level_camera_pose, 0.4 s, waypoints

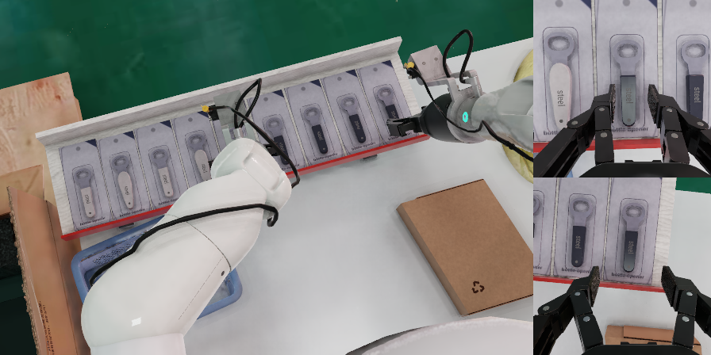R 250 1030 408, -16 92 36, 93 2 37, 63. L -43 1075 358, -6 92 38, 96 -4 26, 33. Camera 1201, 0 96 28, 100 0 0
R563757352484592536593502537063 L489769339494592538596496526033

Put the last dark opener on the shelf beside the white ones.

R563757352484592536593502536097 L479760333496593537598496520034
